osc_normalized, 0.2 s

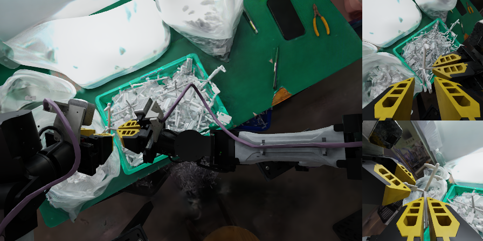R 271 88 223, 67 74 -10, 59 -61 -53, 4. L 279 132 251, 25 -50 -83, -66 -71 23, 36. Camera 152 0 749, 15 -8 -99, -48 -88 0

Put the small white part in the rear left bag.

[0.000, 0.000, 0.000, 0.000, 0.000, 0.000, 1.00, 0.002, -0.003, -0.003, 0.000, 0.000, 0.000, 0.24]
